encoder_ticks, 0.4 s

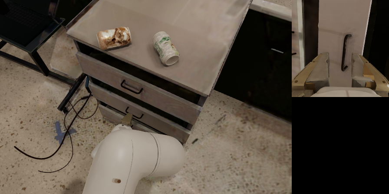R joints 8 58 46 116 -140 73 48, 619 36 385, 87 16 -46, 45 8 89, 39. Camera 279 -222 1330, 45 23 -86, 45 -89 0
2134,2712,2568,3363,458,2882,2593,39

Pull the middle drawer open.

2139,2718,2551,3339,451,2862,2591,40
